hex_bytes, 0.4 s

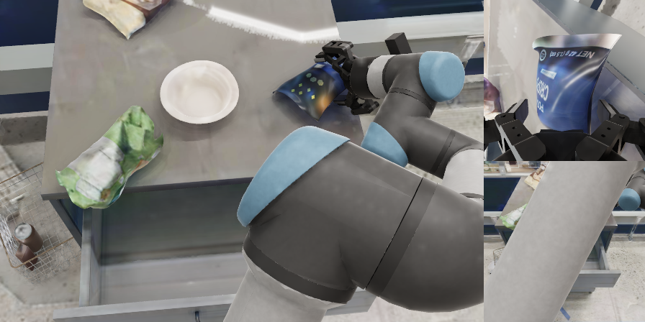R 170 885 706, -47 70 54, 45 71 -53, 85. Camera 929, 0 86 51, 100 0 0

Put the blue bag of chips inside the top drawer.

8097FA80D8158018085A5
